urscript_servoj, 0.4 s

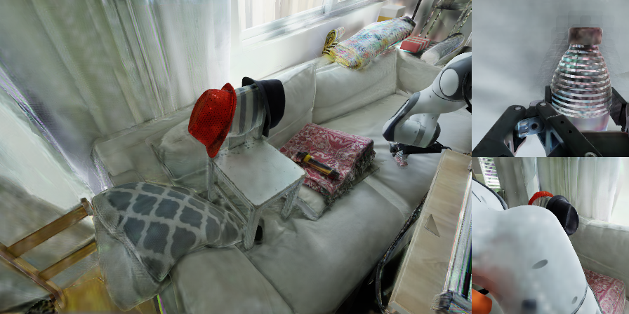R joints -53 97 -11 -67 29 176 -24, 259 -596 26, 2 -26 -97, 83 54 -13, 59. Camera 269 573 884, 52 -51 -69, -74 -67 -7
servoj([-0.9286, 1.6857, -0.2003, -1.1651, 0.5012, 3.0761, -0.4141])
rq_move(86)

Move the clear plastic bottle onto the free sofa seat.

servoj([-0.9319, 1.6853, -0.1947, -1.1723, 0.5012, 3.0849, -0.4188])
rq_move(17)
